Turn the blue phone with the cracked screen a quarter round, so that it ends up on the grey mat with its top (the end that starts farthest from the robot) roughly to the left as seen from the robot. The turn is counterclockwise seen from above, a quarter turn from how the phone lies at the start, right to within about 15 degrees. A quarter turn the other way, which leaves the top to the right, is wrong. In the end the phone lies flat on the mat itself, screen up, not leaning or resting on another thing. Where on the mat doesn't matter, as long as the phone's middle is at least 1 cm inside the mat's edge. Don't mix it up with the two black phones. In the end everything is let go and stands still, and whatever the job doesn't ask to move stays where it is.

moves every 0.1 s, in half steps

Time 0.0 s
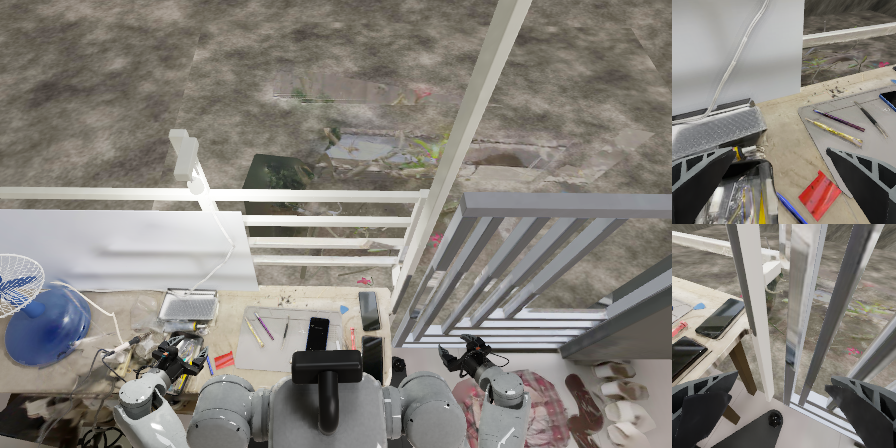C560 R600837334467559573591501541080e584772223 L399834331530558576593501462079e437787229

L520500502496514501500
L540500505493526505500
L565502510488542508500
L584502510486554509500e417472506
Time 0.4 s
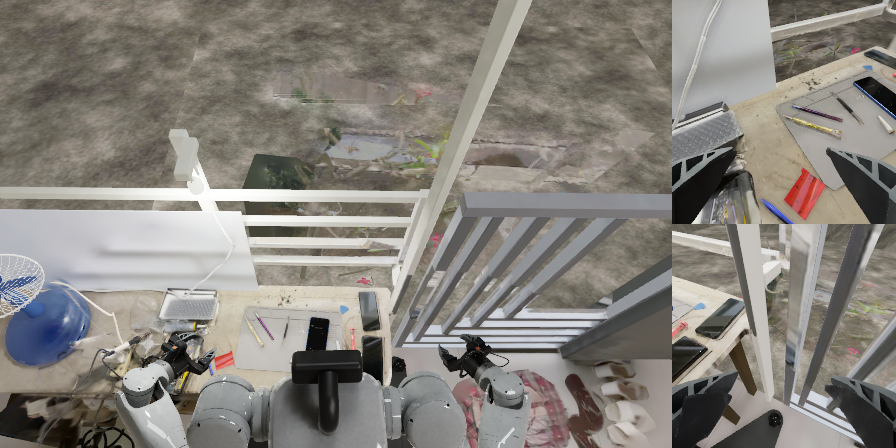C560 R600837334467559573591501541080e584772223 L408834333544563564582501443079e430785230

L589500514487560511500e403464513
L590506508485562513500
L590506508487560513500
L587502513491560514500e411466558
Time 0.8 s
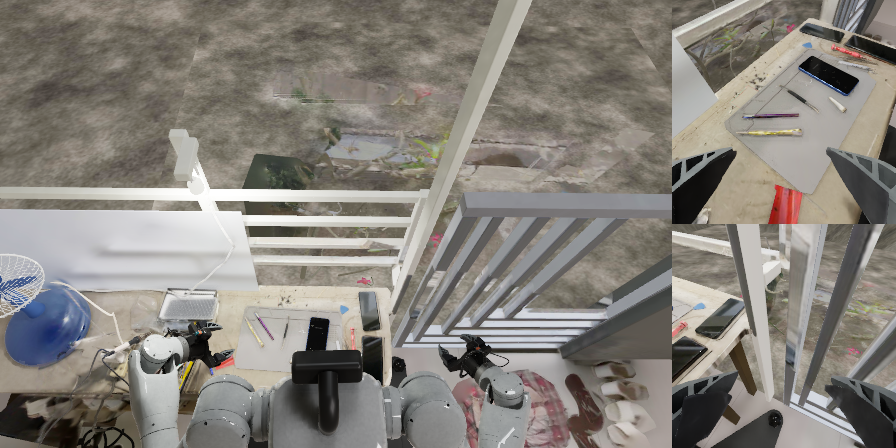C560 R600837334467559573591501541080e584772223 L426834335558573536551501414079e413780237

L585504513492560517500e407458567
L582508508494560519500
L584508510496560518500
L581506512498560518500e452476606
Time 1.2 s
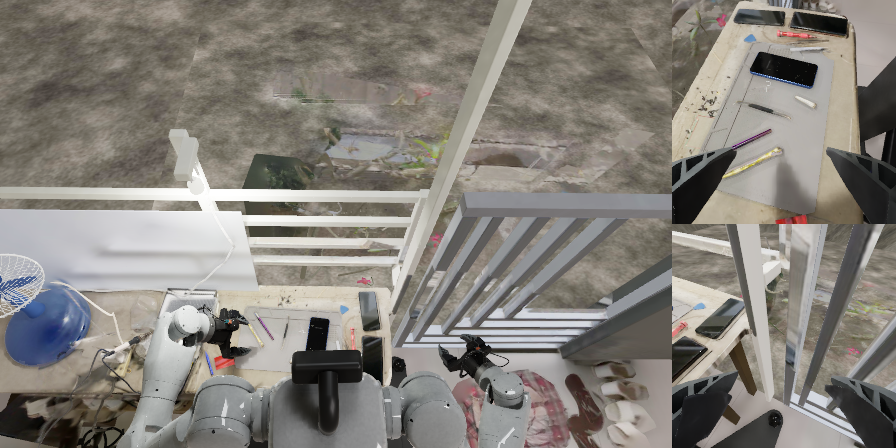C560 R600837334467559573591501541080e584772223 L442836336558581507512501401079e400775253

L577508513500560518500e463478613
L574512510500560518500
L575512513502560517500
L576512517507560516500e526514604
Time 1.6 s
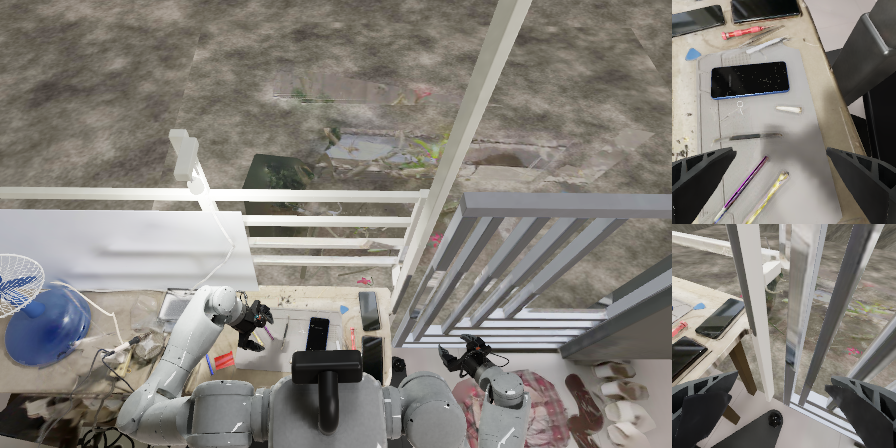C560 R600837334467559573591501541080e584772223 L456839338545588486470500405079e399775274

L572514516509560516500e529508599
L566518515509560516500
L569520513511558515500
L565522512511558515500e535488590
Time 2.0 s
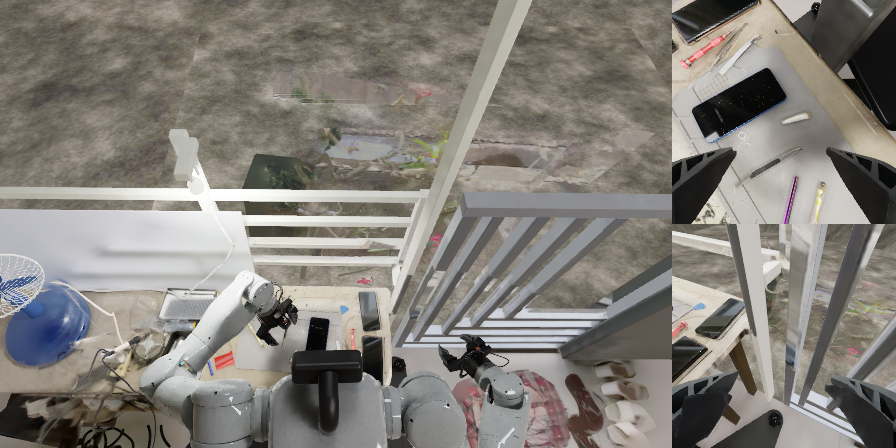C560 R600837334467559573591501541080e584772223 L470843340527594477434501425079e406777291

L559526511513560513500e539488582
L556530515515560514500
L555536510514558511500
L556538508515558507500
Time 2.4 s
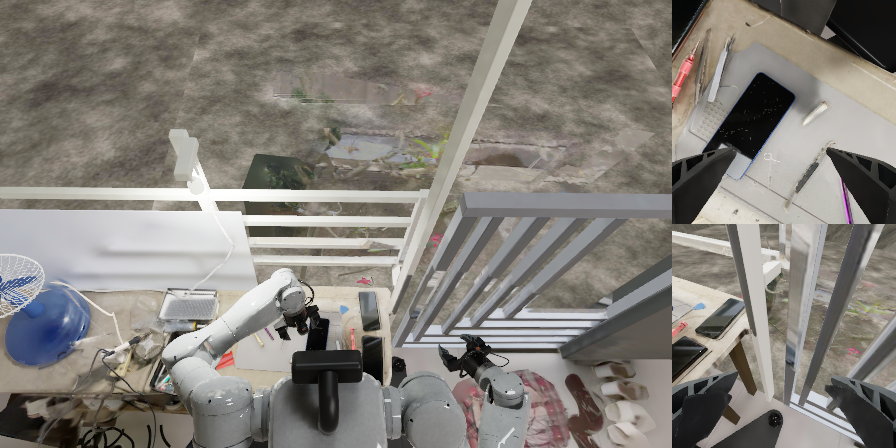C560 R600837334467559573591501541080e584772223 L481849343509598480408501460079e416776304

L547542509517558506500e541488548
L548544507517558506500e536482549
L531542509517552506500
L528540504514546503500
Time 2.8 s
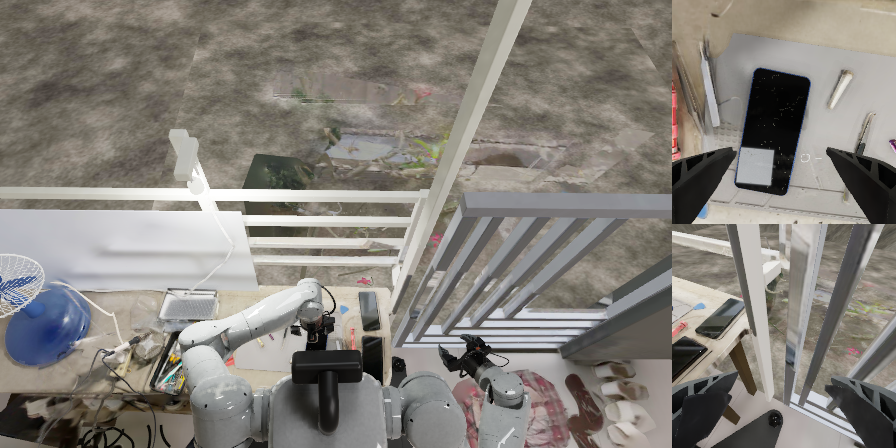C560 R600837334467559573591501541080e584772223 L490858345501600491400501498079e423775312

L514534503510534502500
L512524501506526499500e508486520
L502512502504512501500e500482518
L495504503
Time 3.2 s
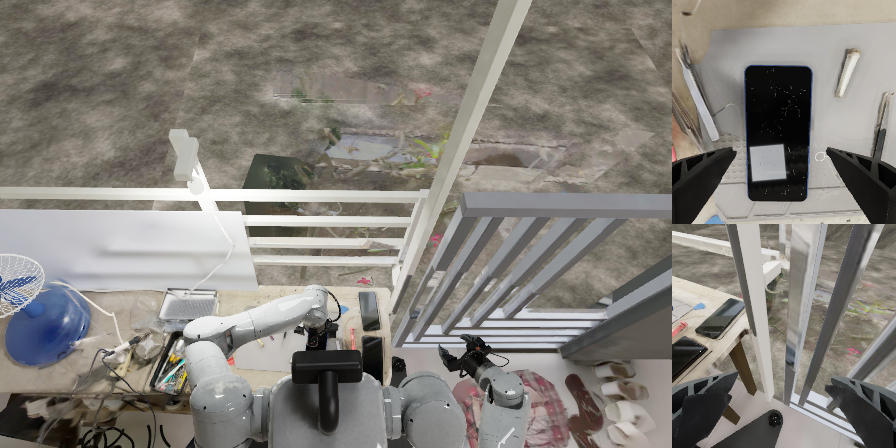C560 R600837334467559573591501541080e584772223 L492862345500600494401501512079e425774314

hold
hold
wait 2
L504510501
L507520497
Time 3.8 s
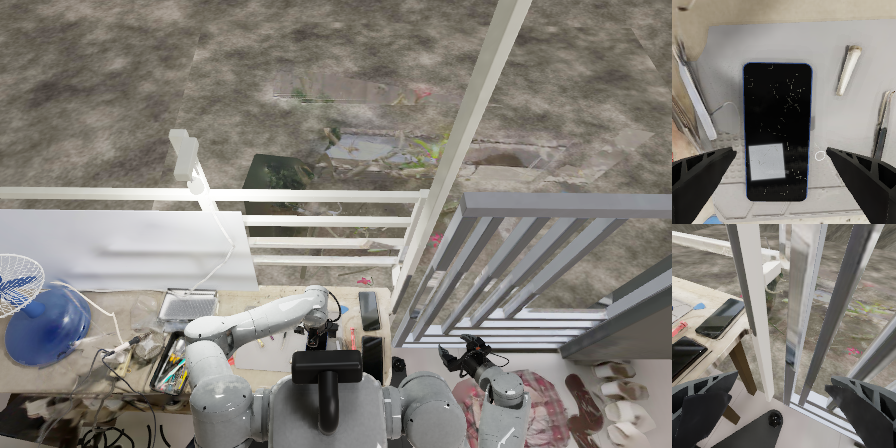C560 R600837334467559573591501541080e584772223 L493863345499600495401500512079e425774314

L506526493498502500500
L504528493
L501528496
L501526494e507498506
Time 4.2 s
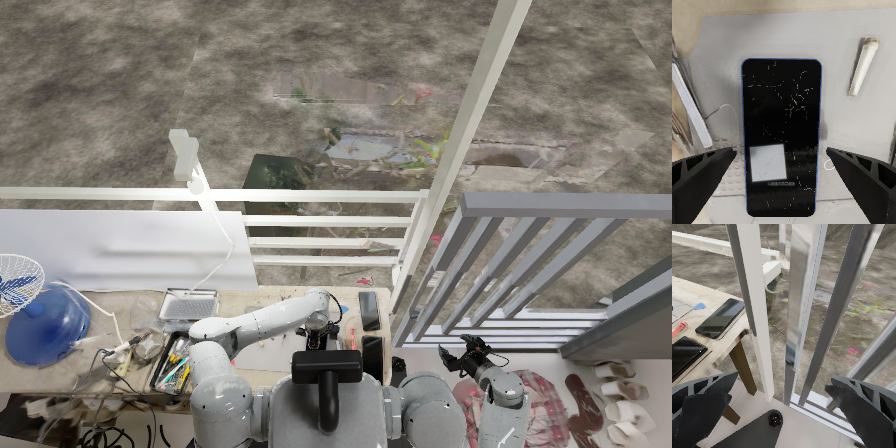C560 R600837334467559573591501541080e584772223 L493867345500600495401500513079e427775314

L499522494e505496505
L498514500
L498510502
L500506500
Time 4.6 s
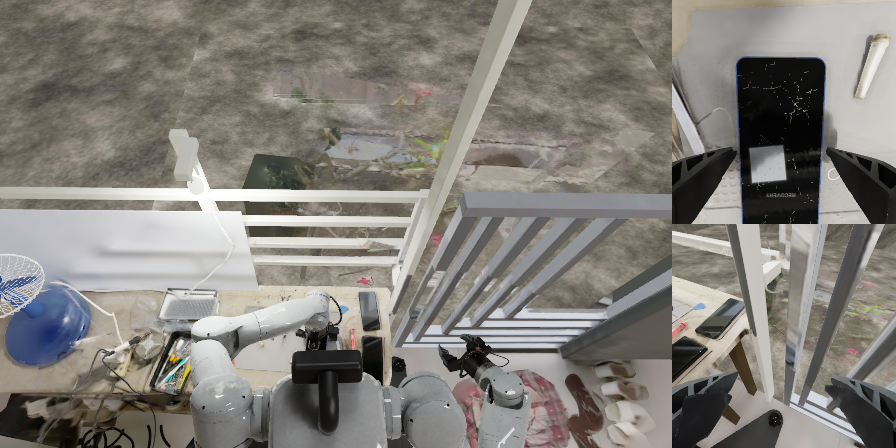C560 R600837334467559573591501541080e584772223 L493871345499600495401500513079e428775315

L500504498500500500477
L501502496500500500477
L501502496500500500485
L501502496500500500485
L501502496500500500485
L501502496
L501502496
L501502496
L501502496
L501502496
L501502496
L501502496
L501502496
L501502496
L501502496
L501502496
L501502496
L501502496
L501496496
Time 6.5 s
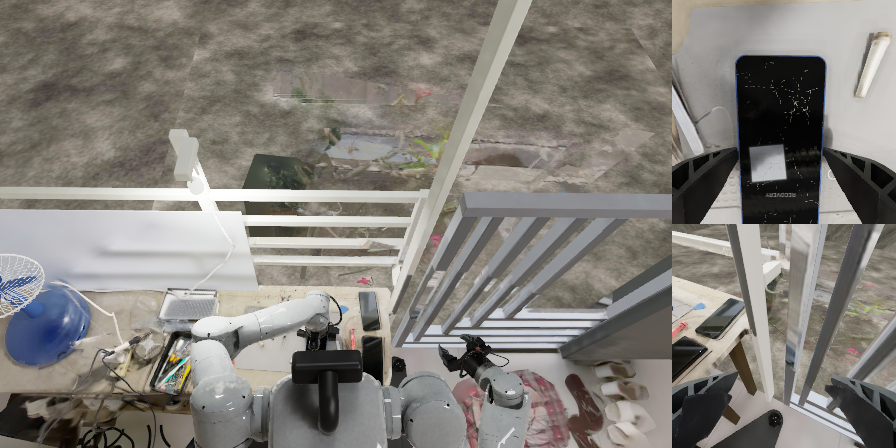C560 R600837334467559573591501541080e584772223 L493871345499600495401500513071e428775315

L501492496
L501480496
L500472500
L502464511500488498490
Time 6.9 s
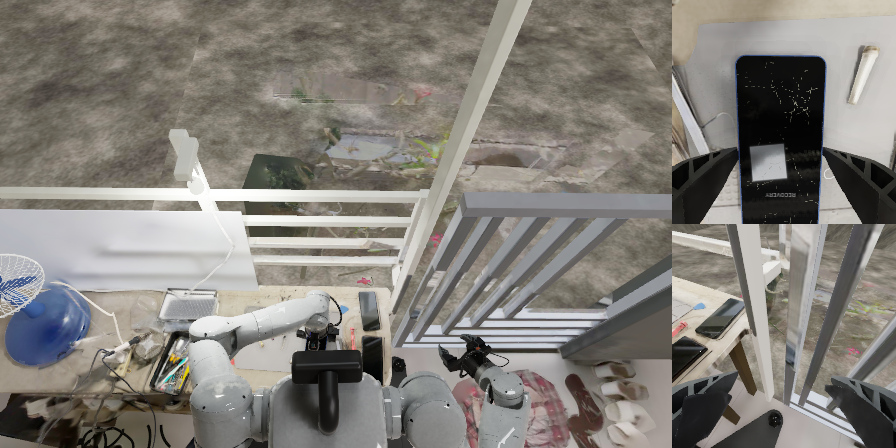C560 R600837334467559573591501541080e584772223 L493867343499600494401500511071e427774315

L502462517500474498490
L501472523502458498490
L500484527502448498490
L499494522500444500490e502498502
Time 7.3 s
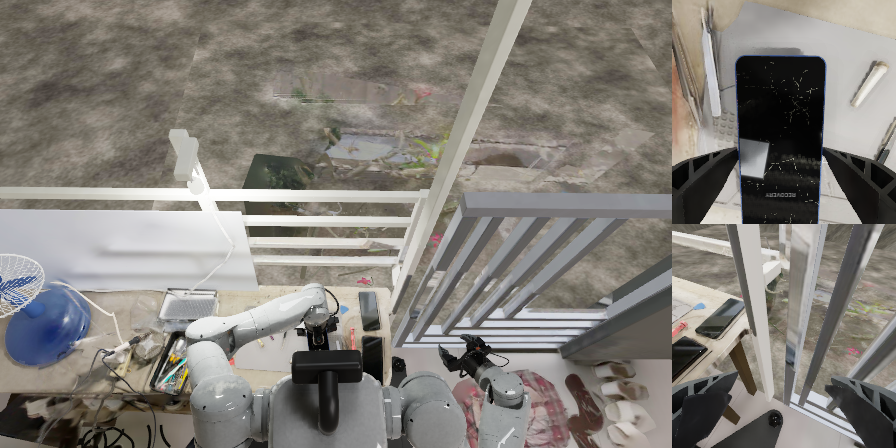C560 R600837334467559573591501541080e584772223 L493863347501600495402500480071e426774314

L499498524498444500490e503498505
L498496528500446500490
L498496526500444500490
L501498521500444498490
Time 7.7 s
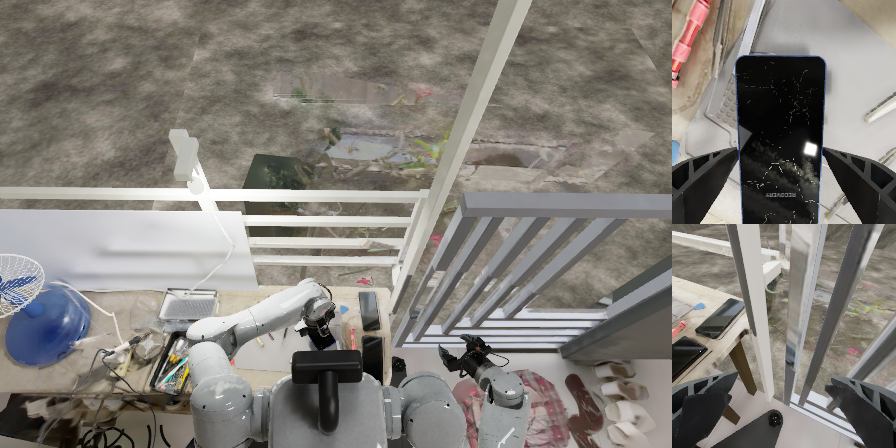C560 R600837334467559573591501541080e584772223 L492863352502600496418500443071e427775314

L501498523500444498490
L501498523500444498490
L501498523500444500490e506500501
L501498523498444498490e505500503
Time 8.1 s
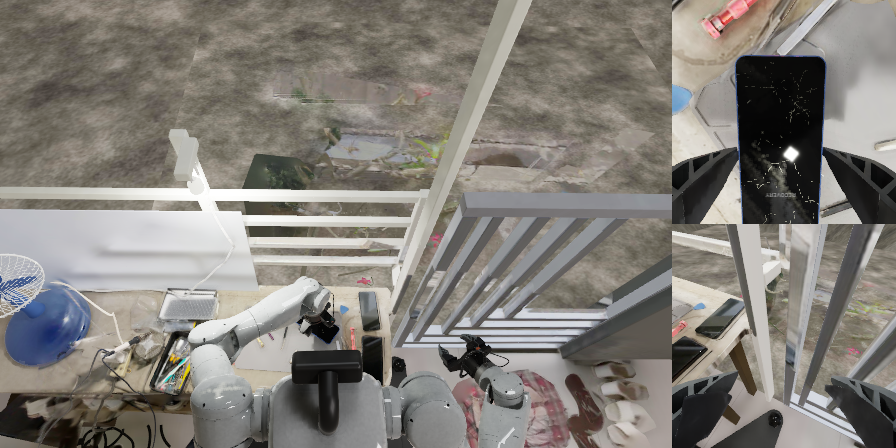C560 R600837334467559573591501541080e584772223 L492863356504600497448500415071e428777312

L498496528500444500490
L498502526502450500490
L502508517500456498490
L502518511498466498490
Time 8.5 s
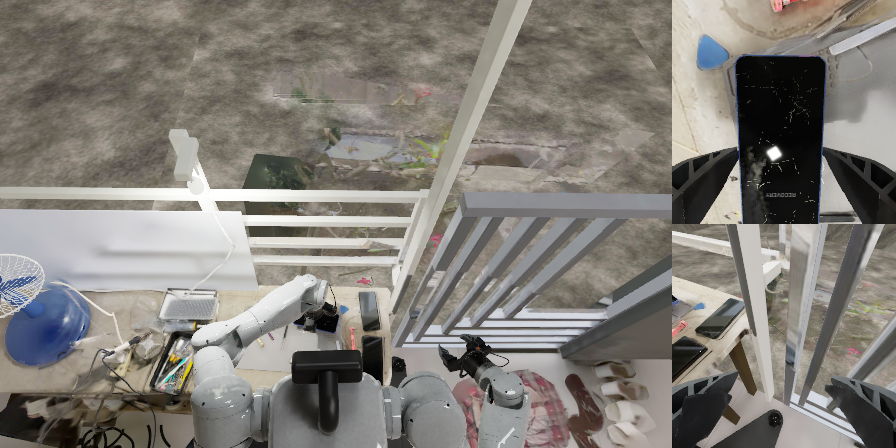C560 R600837334467559573591501541080e584772223 L491864360505600499479500402071e430779312

L500522510500476498490
L501514504500488500490
hold
L504498501
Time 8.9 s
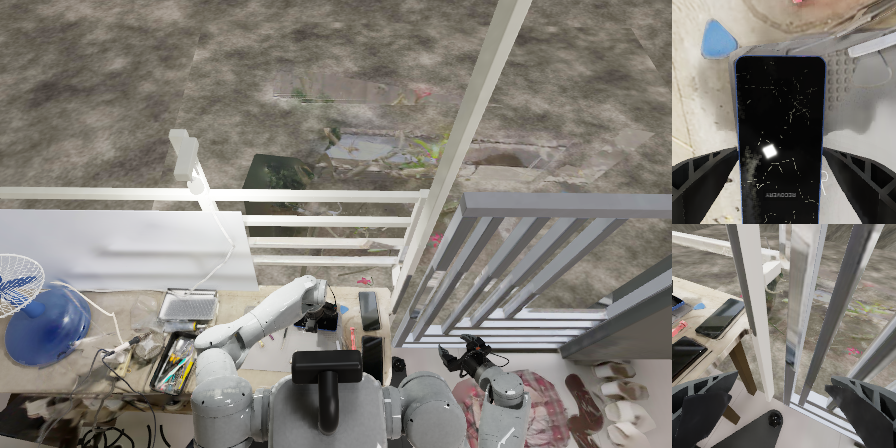C560 R600837334467559573591501541080e584772223 L491867361505600499487500401071e432780311

L502498502
L502498502
L502498502
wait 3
L502506500
L500516500
L500520500
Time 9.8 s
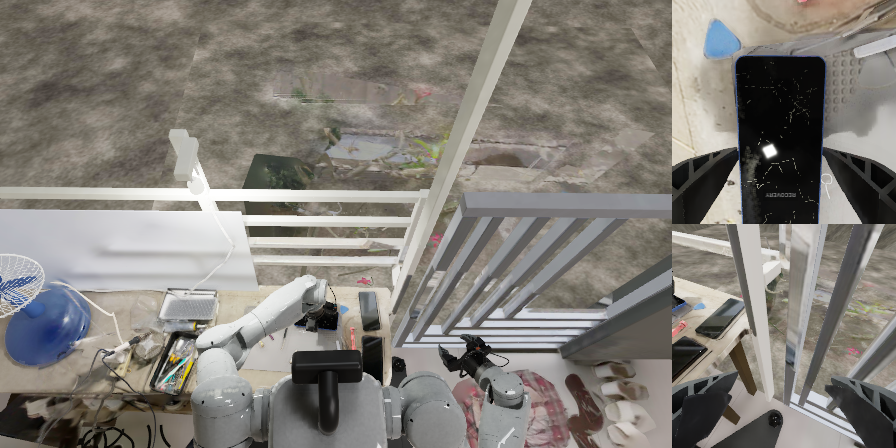C560 R600837334467559573591501541080e584772223 L492868362505600500487501401071e433780311

L499518496
L501514496
L500510498
L500506498
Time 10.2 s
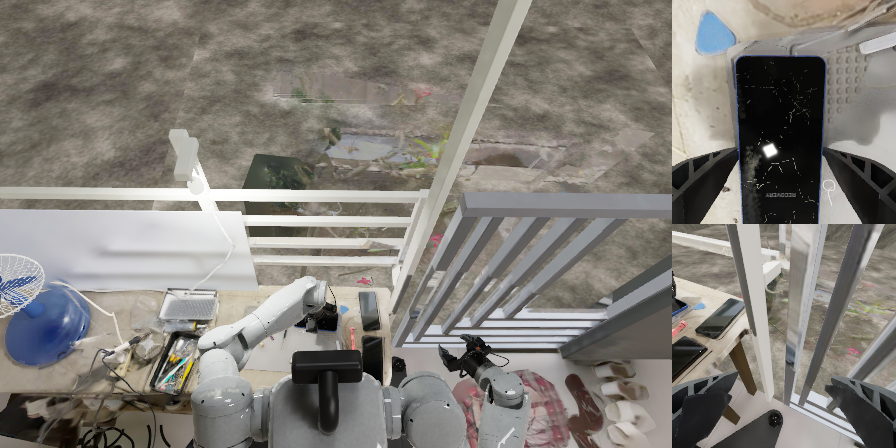C560 R600837334467559573591501541080e584772223 L491871362505600500487500401071e434781310

L500504498
hold
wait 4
L500502498500500500514
L500502498500500500509
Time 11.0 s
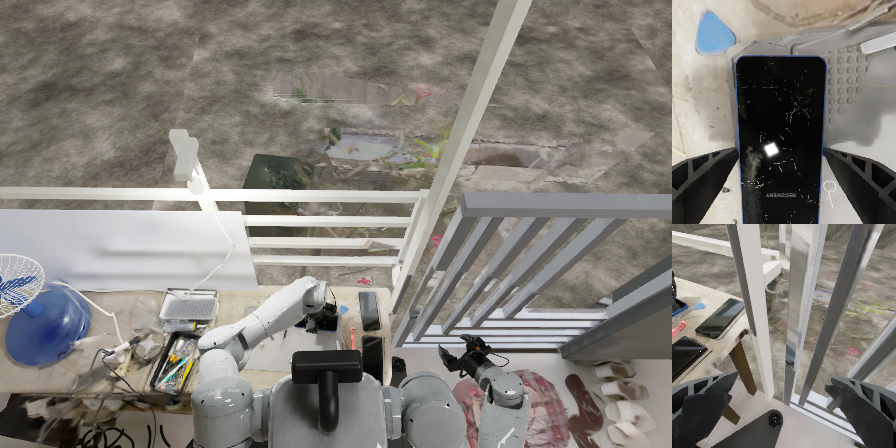C560 R600837334467559573591501541080e584772223 L492871362505600500487500401074e434781310

L500502498498500500507
hold
hold
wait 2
L498490502
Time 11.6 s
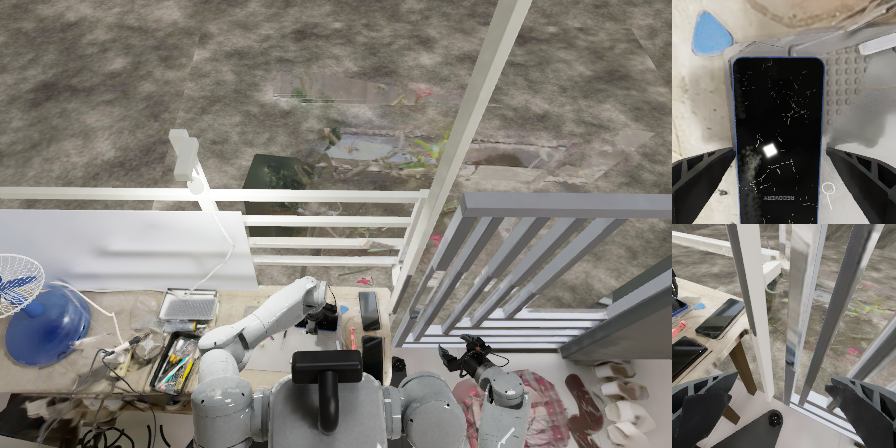C560 R600837334467559573591501541080e584772223 L492871361505600499487499401078e434781310

L500480500
L500468502
L502460502
L500456502
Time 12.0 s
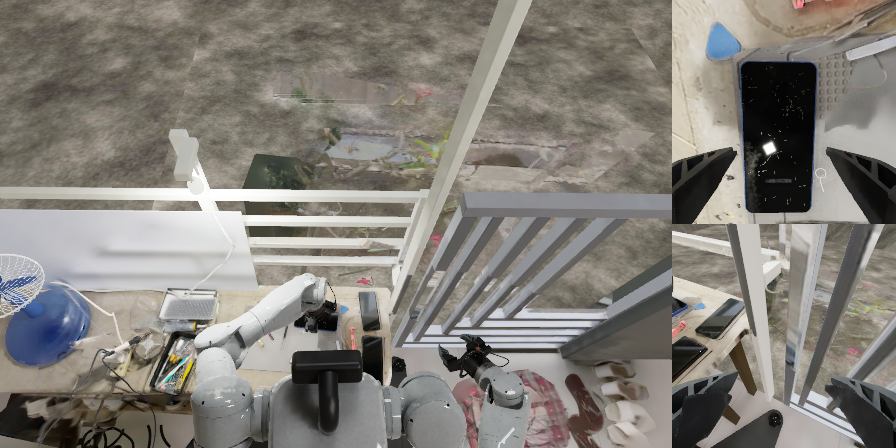C560 R600837334467559573591501541080e584772223 L491865361505600498487499401078e431779311

L502454500
L500462502
L502470502
L500486500
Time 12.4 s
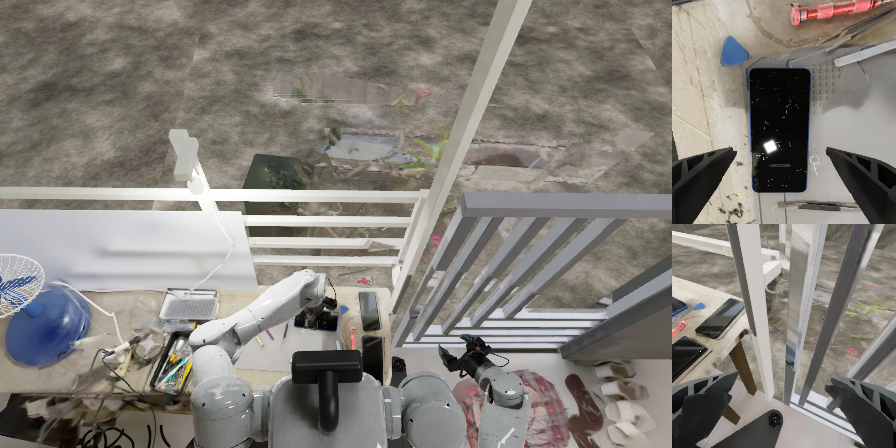C560 R600837334467559573591501541080e584772223 L492858361505600499487499401078e429777312

L500496500
hold
hold
hold
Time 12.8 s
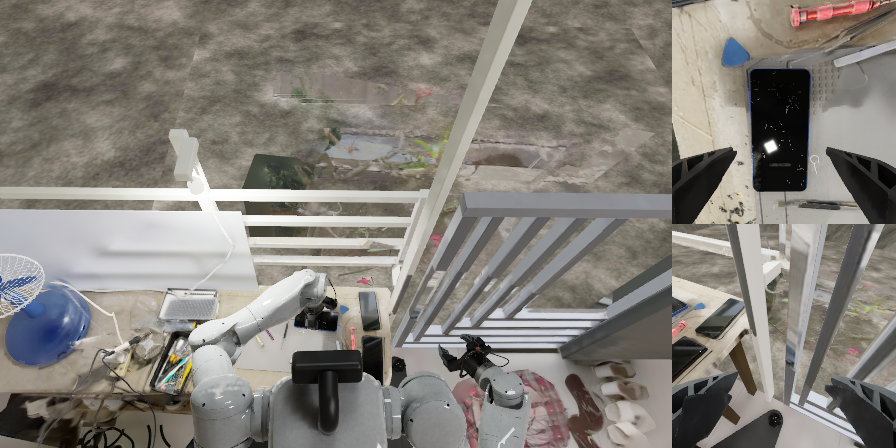C560 R600837334467559573591501541080e584772223 L492857361505600499487499401078e429777313

hold
hold
hold
hold
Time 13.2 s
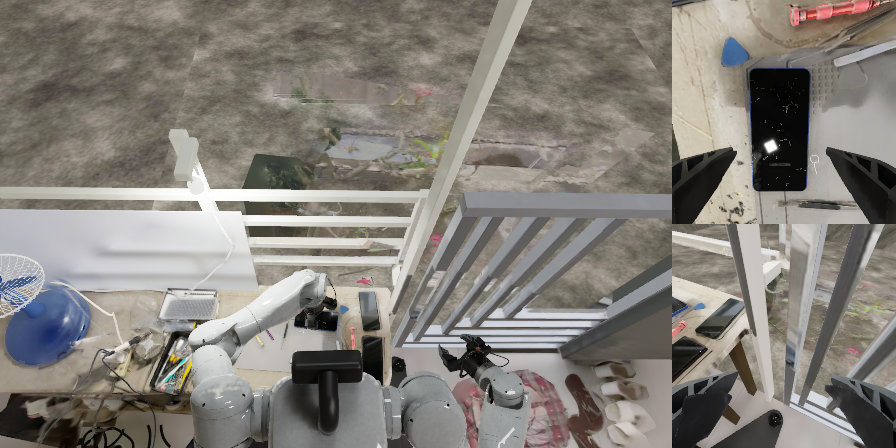C560 R600837334467559573591501541080e584772223 L492858361505600499487500401078e429777313

hold
hold
hold
hold
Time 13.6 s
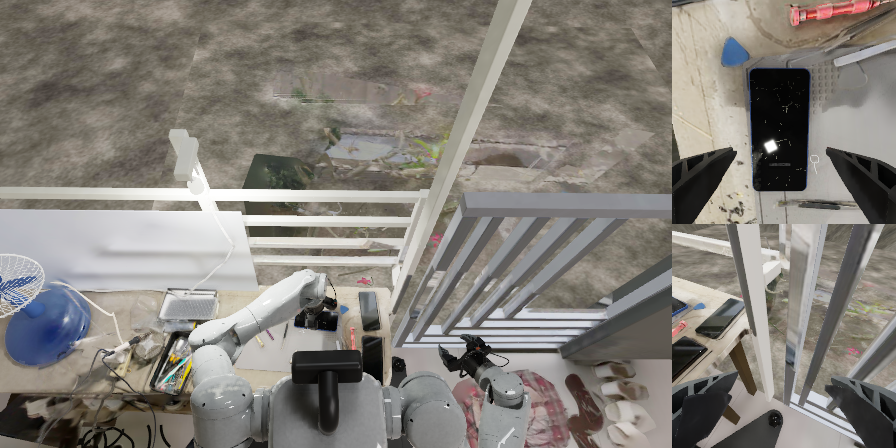C560 R600837334467559573591501541080e584772223 L492858361505600499487500401078e429777313

done
